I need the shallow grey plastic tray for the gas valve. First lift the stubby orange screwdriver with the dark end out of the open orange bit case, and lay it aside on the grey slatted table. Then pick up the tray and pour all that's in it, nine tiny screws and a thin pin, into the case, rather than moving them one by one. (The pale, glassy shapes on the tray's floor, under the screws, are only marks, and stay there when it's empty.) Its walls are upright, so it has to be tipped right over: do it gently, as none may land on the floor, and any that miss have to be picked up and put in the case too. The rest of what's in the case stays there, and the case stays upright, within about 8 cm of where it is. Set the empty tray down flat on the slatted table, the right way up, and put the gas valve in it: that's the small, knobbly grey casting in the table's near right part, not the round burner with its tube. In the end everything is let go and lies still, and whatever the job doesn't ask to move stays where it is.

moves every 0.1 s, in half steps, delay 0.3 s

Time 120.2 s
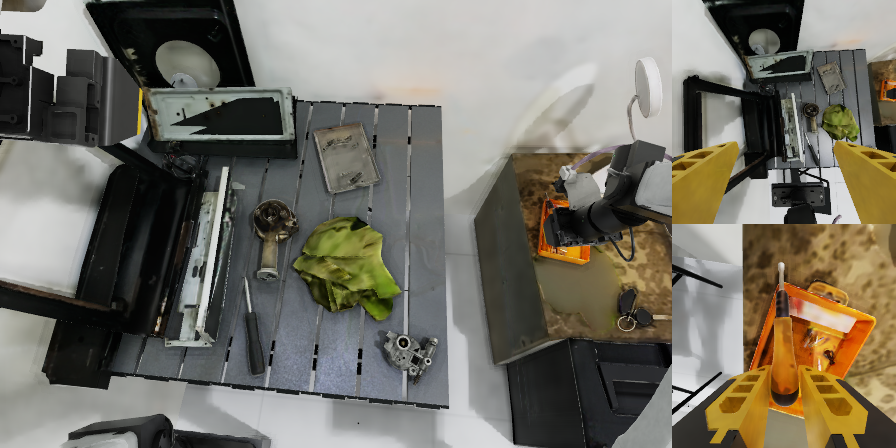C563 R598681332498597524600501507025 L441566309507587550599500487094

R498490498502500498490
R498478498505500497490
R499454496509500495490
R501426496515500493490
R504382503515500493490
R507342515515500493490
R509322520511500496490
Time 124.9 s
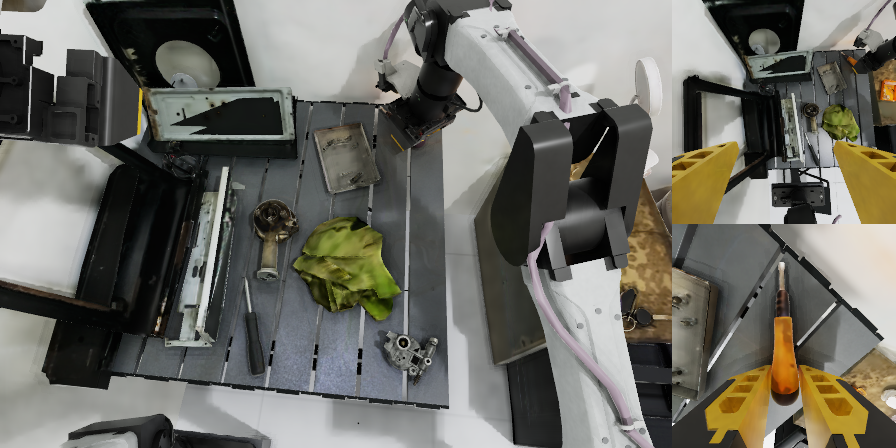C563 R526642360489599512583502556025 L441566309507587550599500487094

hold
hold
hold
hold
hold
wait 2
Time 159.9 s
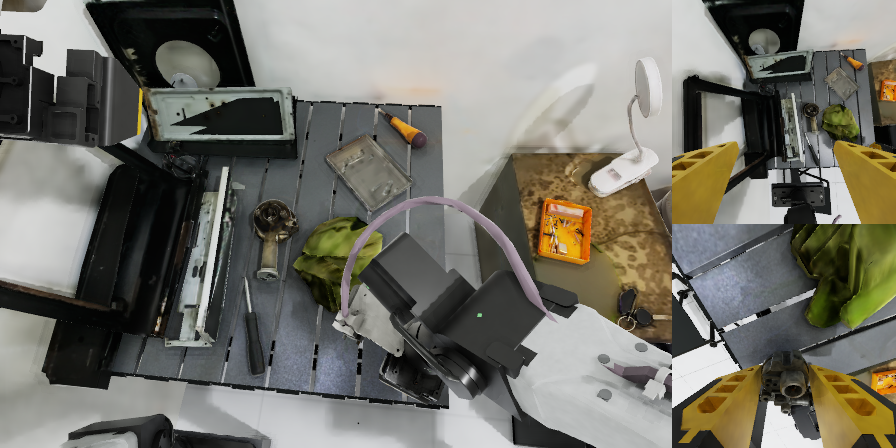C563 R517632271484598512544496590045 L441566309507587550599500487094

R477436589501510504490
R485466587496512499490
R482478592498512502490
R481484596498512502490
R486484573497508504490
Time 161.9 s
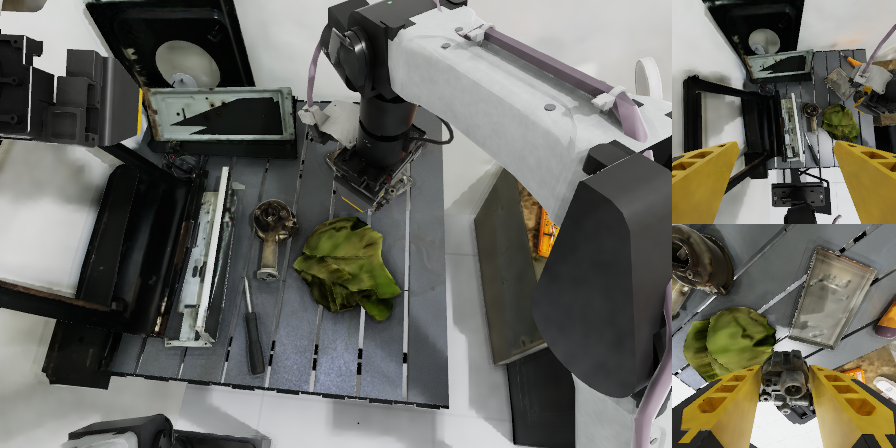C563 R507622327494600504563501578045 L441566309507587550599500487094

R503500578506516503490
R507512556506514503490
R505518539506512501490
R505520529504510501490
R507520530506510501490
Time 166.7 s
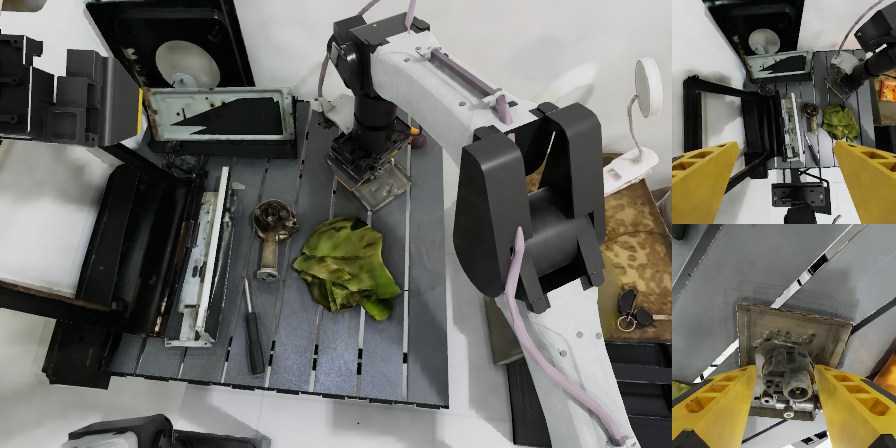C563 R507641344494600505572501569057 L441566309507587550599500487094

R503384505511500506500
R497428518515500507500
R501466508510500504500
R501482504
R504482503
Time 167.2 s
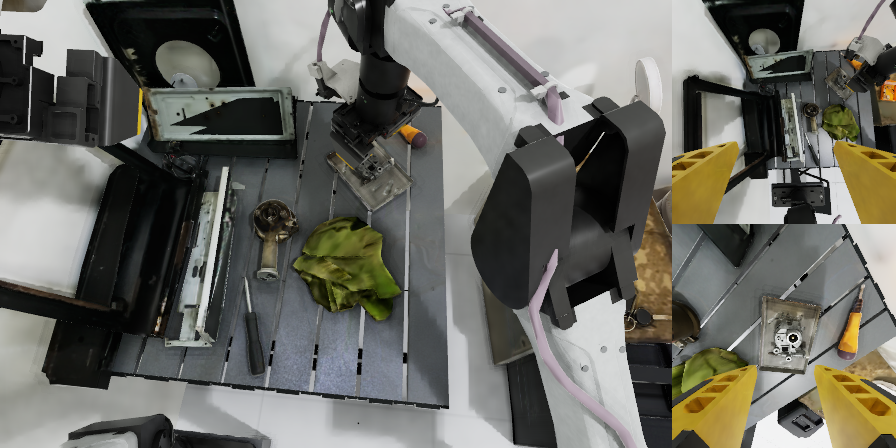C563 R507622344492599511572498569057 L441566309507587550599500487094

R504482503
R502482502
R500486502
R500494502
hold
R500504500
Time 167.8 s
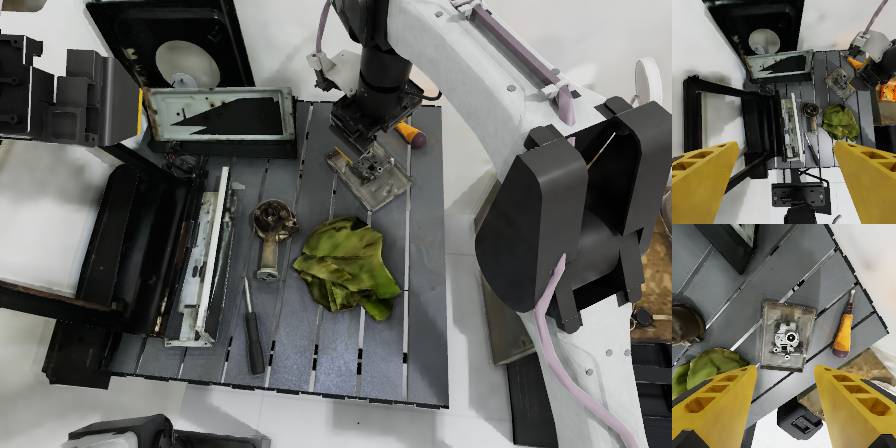C563 R507620344491599513572498569057 L441566309507587550599500487094

hold
hold
hold
hold
hold
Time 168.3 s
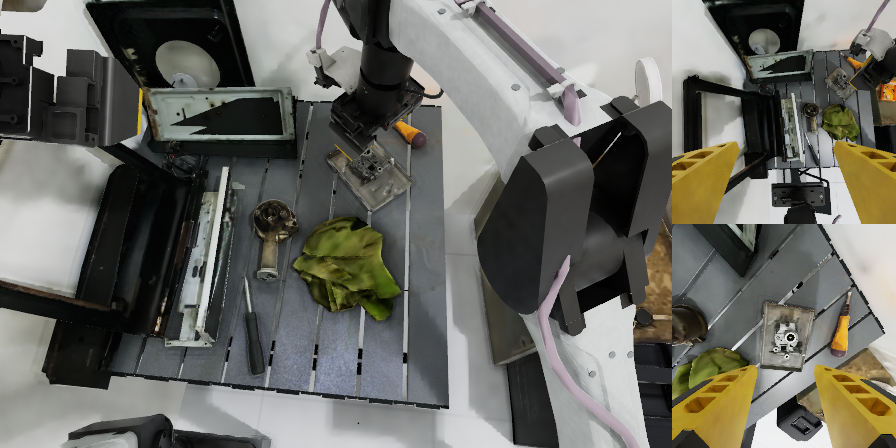C563 R507619344491599513572498569057 L441566309507587550599500487094

hold
hold
hold
hold
hold
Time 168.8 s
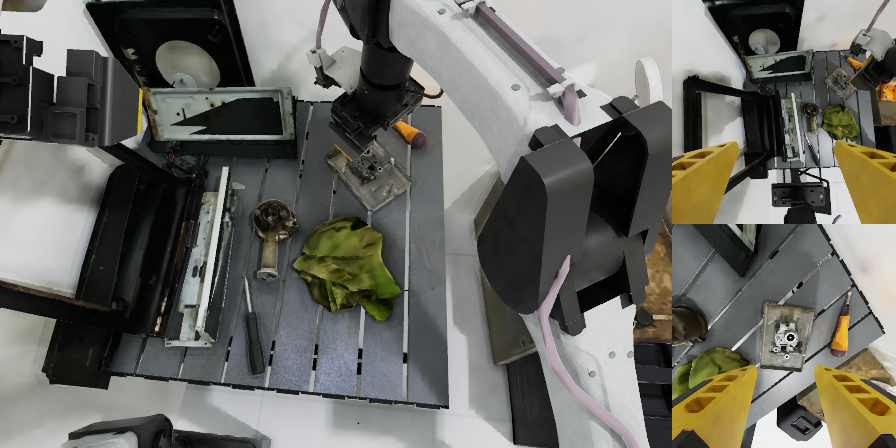C563 R507619344491599513572498569057 L441566309507587550599500487094

hold
hold
hold
hold
hold
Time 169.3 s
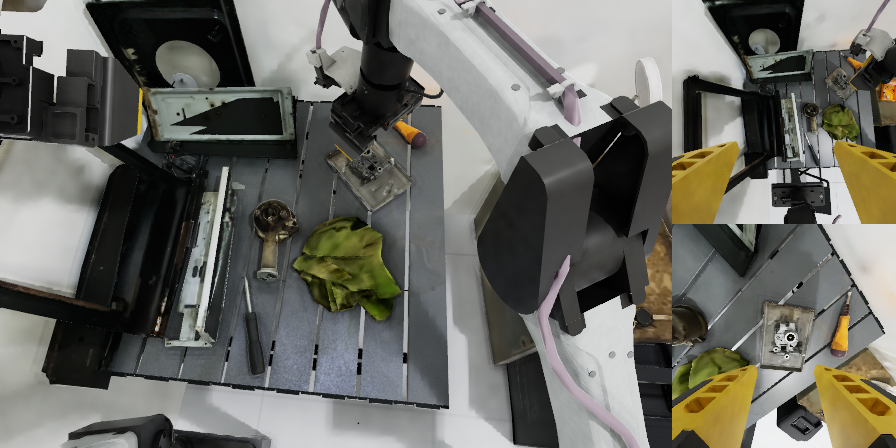C563 R507619344491599513572498569057 L441566309507587550599500487094

done
